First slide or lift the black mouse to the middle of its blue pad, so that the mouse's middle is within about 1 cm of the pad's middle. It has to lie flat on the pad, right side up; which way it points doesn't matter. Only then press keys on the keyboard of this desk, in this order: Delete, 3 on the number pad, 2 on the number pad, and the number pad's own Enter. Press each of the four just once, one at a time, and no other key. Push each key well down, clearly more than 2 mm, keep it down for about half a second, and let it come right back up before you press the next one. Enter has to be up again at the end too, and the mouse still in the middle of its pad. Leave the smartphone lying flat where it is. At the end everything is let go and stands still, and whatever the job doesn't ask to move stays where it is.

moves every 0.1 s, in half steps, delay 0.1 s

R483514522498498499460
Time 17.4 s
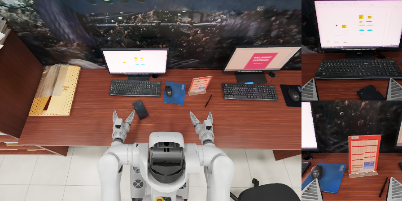C562 R579773376501536593600499499118e555724216 L450772378503536593600500497119e445722215

R466526542494496500460
R460528555494494500479
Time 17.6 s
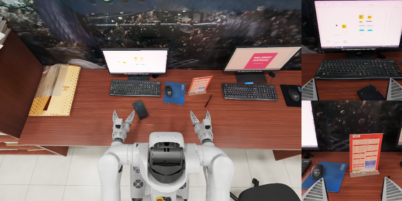C562 R578774377501537593600499499099e555726216 L450772378503536593600500497119e445722215

R476512539
R475514541498496499500
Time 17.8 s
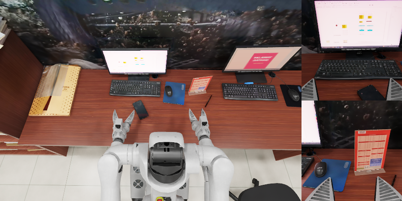C562 R573778382499540592600499502075e557735221 L450772378503536593600500497119e445722215

R467526548494494498500
R462528557494494498500
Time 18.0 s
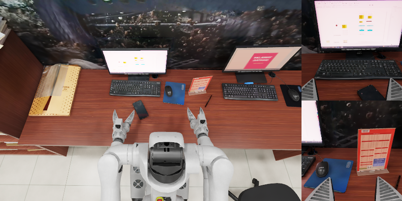C562 R571780386497541591600499503076e559741225 L450772378503536593600500497119e445722215

R476514539
R476514539498496499500
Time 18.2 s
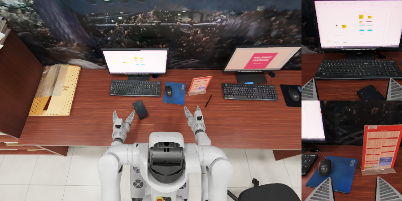C562 R567783391496543590600499505076e560747231 L450772378503536593600500497119e445722215

R467526547494496498500
R462528557494494498500
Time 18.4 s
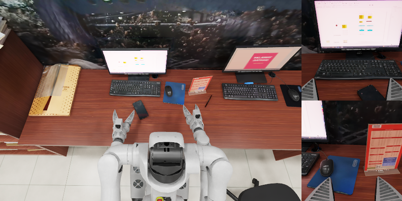C562 R564785394495545589600499506076e560751236 L450772378503536593600500497119e445722215

R477512541
R476514539496496499500
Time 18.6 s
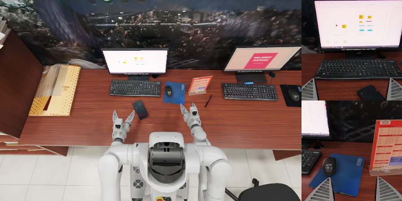C562 R561788398493547588600499508076e560756241 L450772378503536593600500497119e445722215

R465526546494496500500
R462526557494496500500
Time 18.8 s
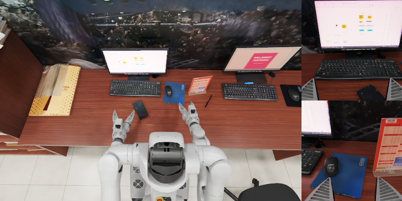C562 R559790401492548587600499509076e561759245 L450772378503536593600500497119e445722215

R478514539
R478514539498496499500
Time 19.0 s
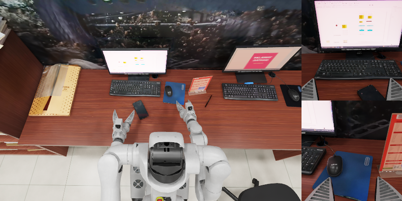C562 R555793407491550586599500511076e560763253 L450772378503536593600500497119e445722215

R467526547494496498500
R460528557494494498500
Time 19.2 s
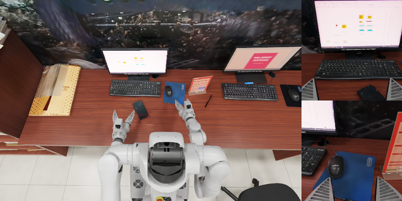C562 R553795410490551585599500512076e560765257 L450772378503536593600500497119e445722215

R477512541
R476514539496496499500
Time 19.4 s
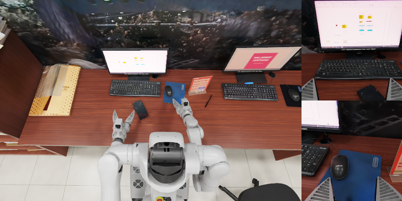C562 R548798416488553584599499514076e559768265 L450772378503536593600500497119e445722215

R463526545494496500500
R463524554494496500500
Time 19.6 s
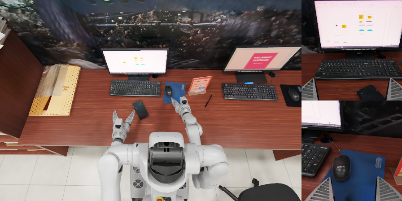C562 R546801419487555582599500516076e558769270 L450772378503536593600500497119e445722215

R476514539
R480510532498496499500
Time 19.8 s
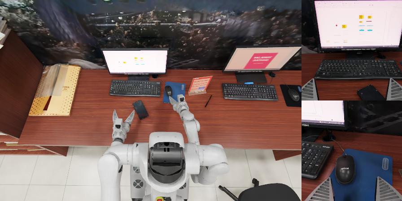C562 R542803424486557581599500517076e557770276 L450772378503536593600500497119e445722215

R479512529
R477510529496496499500
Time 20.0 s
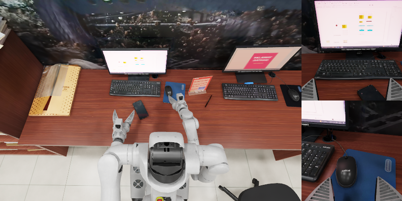C562 R541804426486558580598500518076e556770279 L450772378503536593600500497119e445722215

R480508523
R485506521
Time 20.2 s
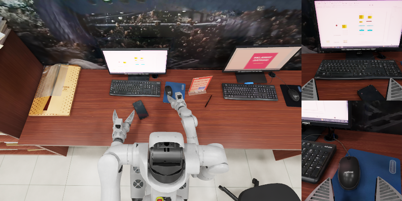C562 R539806429485559579598500519076e556770282 L450772378503536593600500497119e445722215

R489506516
R492500514500498500500
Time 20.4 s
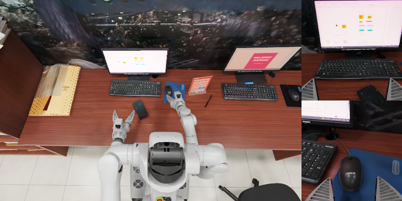C562 R537808431484560579598500519076e555770285 L450772378503536593600500497119e445722215

R492500512
R491502510
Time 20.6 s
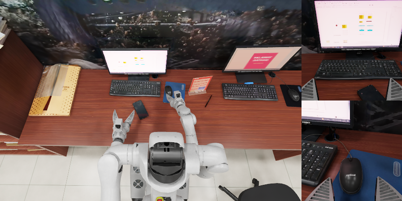C562 R537808432484559579598500520076e555770286 L450772378503536593600500497119e445722215

R489504507
R489502509498498499500
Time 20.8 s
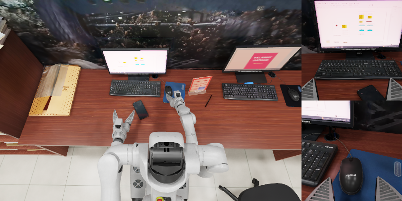C562 R537808432484560578598500520076e555770287 L450772378503536593600500497119e445722215

R491500510
R494498507
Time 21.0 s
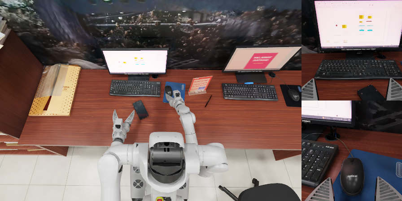C562 R536809433484560578598500520076e555770288 L450772378503536593600500497119e445722215

R496498501
hold
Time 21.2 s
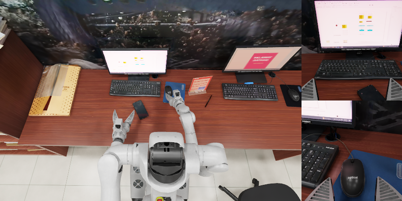C562 R536809434484560578598500520076e555770289 L450772378503536593600500497119e445722215

hold
hold
hold
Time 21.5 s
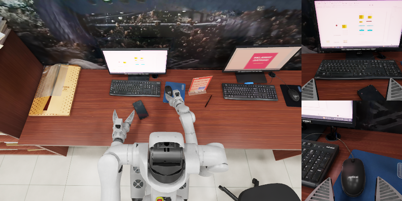C562 R535809434484561578598500521076e555770289 L450772378503536593600500497119e445722215

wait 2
R495518524
R491534545
R489534549
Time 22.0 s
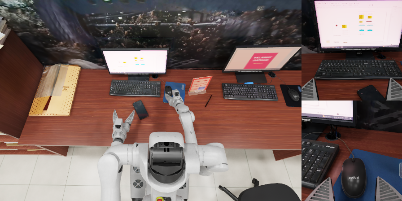C562 R534811436484561578598500521076e554770291 L450772378503536593600500497119e445722215

R497518532
R500514527
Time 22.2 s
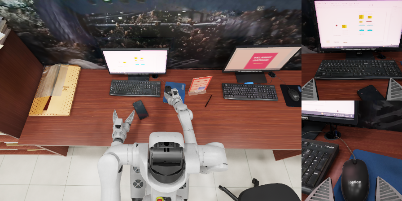C562 R533815440483561578598500521076e553770294 L450772378503536593600500497119e445722215

R500516527
R500516527
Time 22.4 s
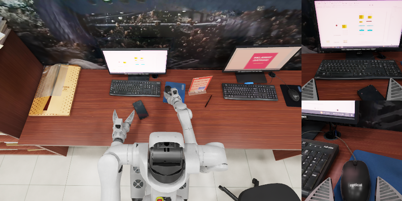C562 R532816442483561578598499521076e553769296 L450772378503536593600500497119e445722215

R501512523
R502508520
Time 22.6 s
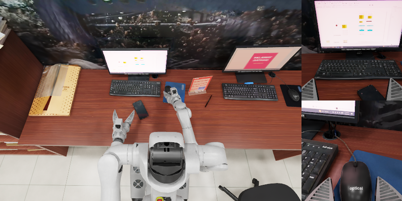C562 R532818445483561578598499521076e553769297 L450772378503536593600500497119e445722215

R502506515
R502506513
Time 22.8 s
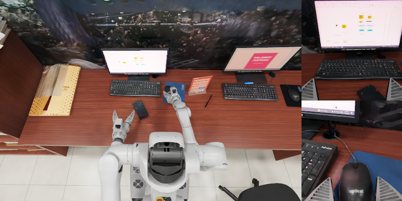C562 R532819446483561578598499521076e553769299 L450772378503536593600500497119e445722215

R503506511
R505504512
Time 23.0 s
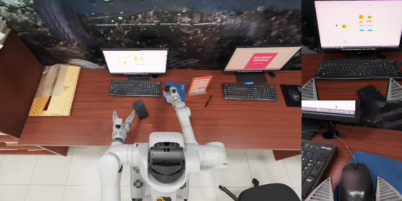C562 R531820447483561578598499521076e552769299 L450772378503536593600500497119e445722215

R505504512
R503504511
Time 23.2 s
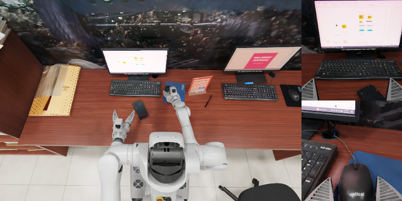C562 R531820448483561578598499521076e552769300 L450772378503536593600500497119e445722215

R504502507
R505500506
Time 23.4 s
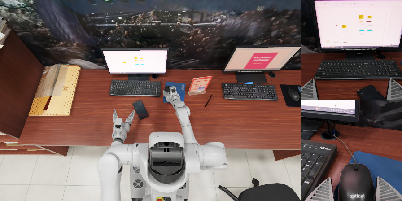C562 R531821449483561578598499521076e552769301 L450772378503536593600500497119e445722215

R505500504
R505500504
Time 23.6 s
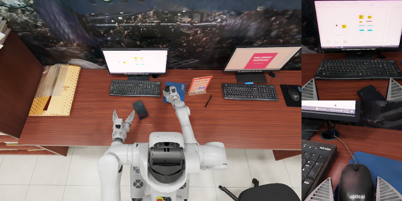C562 R531821449483561578598499521076e552768301 L450772378503536593600500497119e445722215

R506500502
R506498502
R504500501
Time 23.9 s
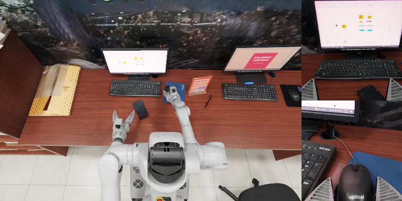C562 R531821449483561578598500521076e552768301 L450772378503536593600500497119e445722215

hold
hold
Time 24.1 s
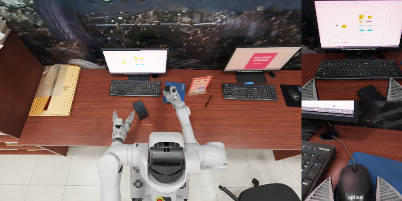C562 R531821449484561578598500521076e552768301 L450772378503536593600500497119e445722215

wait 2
R500500500500498500495
R500500500500498500495
R500500500500500500492
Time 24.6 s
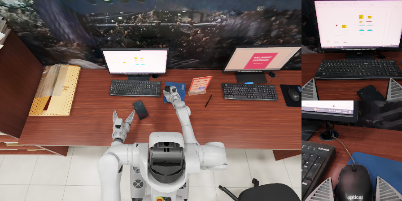C562 R532821449483561578598500521073e552769301 L450772378503536593600500497119e445722215

R498500499499500502492
R500500500500500500492
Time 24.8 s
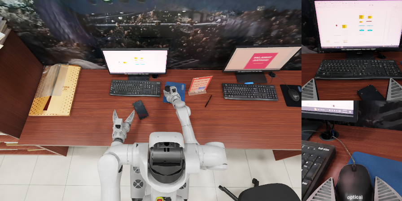C562 R532821449483561578598500521067e553769301 L450772378503536593600500497119e445722215

R500500500500500500492
R498500499500500500492
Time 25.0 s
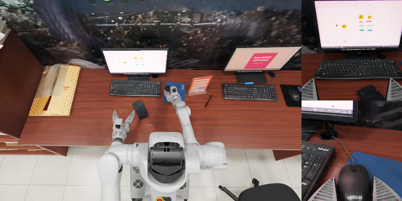C562 R532821449483561578598500521063e552769301 L450772378503536593600500497119e445722215

R498500499500500500495
R498500499500500500495
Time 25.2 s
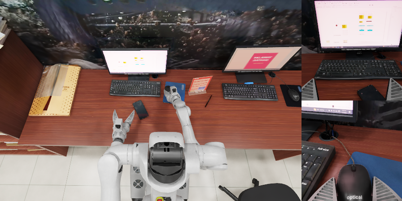C562 R532821449483561578598500521063e552769301 L450772378503536593600500497119e445722215

R504492499500500500506
R507486498
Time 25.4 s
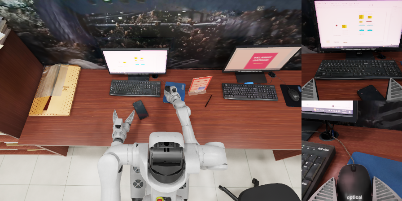C562 R532821449483560578598500521063e552769301 L450772378503536593600500497119e445722215

R527490494
R545496490
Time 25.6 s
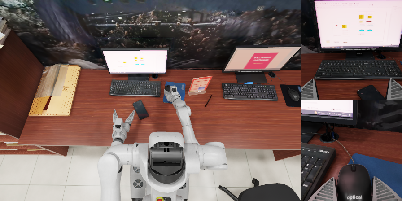C562 R532819449483560578598500521063e553769301 L450772378503536593600500497119e445722215

R541502489
R530506490
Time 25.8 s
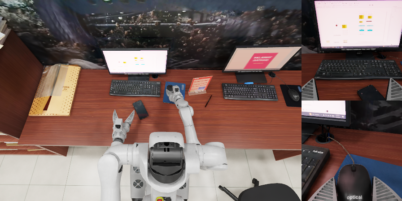C562 R537818449483560578598500521063e555769300 L450772378503536593600500497119e445722215

R526508489
R524508490
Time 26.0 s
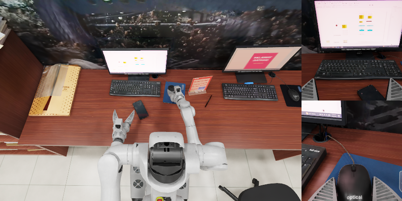C562 R540818448483560578598500521063e557770300 L450772378503536593600500497119e445722215

R519508493
R516506494
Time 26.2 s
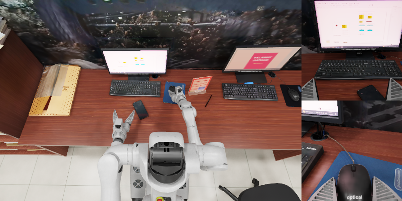C562 R542819448483560578598500521063e558770299 L450772378503536593600500497119e445722215

R514504496
R514502496
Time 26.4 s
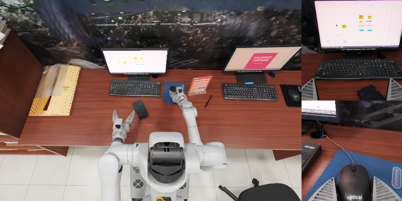C562 R543819447483561578598500521063e559770299 L450772378503536593600500497119e445722215

R509506497
R505510497
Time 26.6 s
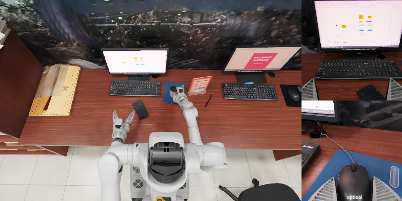C562 R544819447483560578598500521063e559770299 L450772378503536593600500497119e445722215

R505514497
R505510497
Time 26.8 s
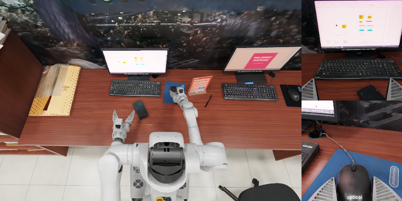C562 R544819447483560578598500521063e559770299 L450772378503536593600500497119e445722215

R503506497
R501504498
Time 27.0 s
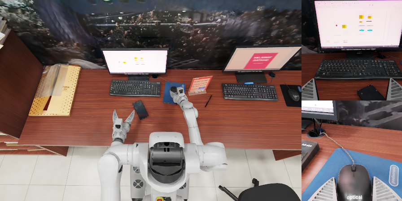C562 R544820447483560578598500521063e559770299 L450772378503536593600500497119e445722215

R502504499
R502502499
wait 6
R501500498500500500517 L511512526496500499460
